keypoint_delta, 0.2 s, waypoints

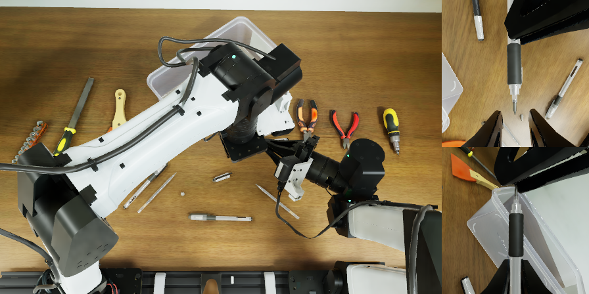R 105 606 236, -85 15 50, 24 -74 62, 10. L 42 569 220, 6 100 4, 36 1 -93, 21. Camera 747, 1 93 36, 100 -1 0

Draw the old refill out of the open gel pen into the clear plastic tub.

R500500500502492506498508494 L505504503499499504502499495
